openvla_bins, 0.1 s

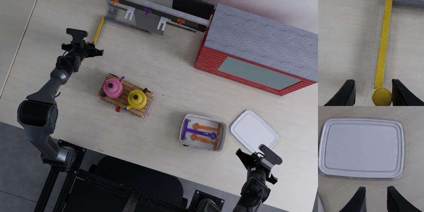R 358 188 1060, 32 -28 90, 77 64 -7, 21. L -295 -259 1207, 11 -50 86, 99 17 -3, 38. Camera 1232, 0 -12 -99

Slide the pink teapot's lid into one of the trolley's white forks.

128 128 128 128 128 128 56 127 134 119 128 128 128 97
